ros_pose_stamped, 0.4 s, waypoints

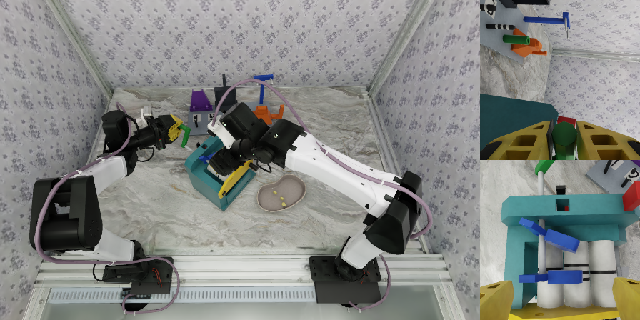R 267 39 239, 38 47 -80, 77 -63 -1, 70. L 393 190 209, 57 -80 -17, 15 -11 98, 15. Camera -112 -3 855, 50 1 -86, 0 -100 -1
right_pose: {position: {x: 0.2673, y: 0.0388, z: 0.2390}, orientation: {x: -0.858, y: -0.405, z: -0.285, w: 0.138}}
right_gripper: {position: 0.0699}
left_pose: {position: {x: 0.3930, y: 0.1904, z: 0.2093}, orientation: {x: 0.723, y: 0.253, z: 0.177, w: 0.618}}
left_gripper: {position: 0.0152}

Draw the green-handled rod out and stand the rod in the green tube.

right_pose: {position: {x: 0.2673, y: 0.0386, z: 0.2389}, orientation: {x: -0.858, y: -0.405, z: -0.285, w: 0.138}}
right_gripper: {position: 0.0697}
left_pose: {position: {x: 0.3953, y: 0.1984, z: 0.2112}, orientation: {x: 0.700, y: 0.247, z: 0.206, w: 0.638}}
left_gripper: {position: 0.0128}
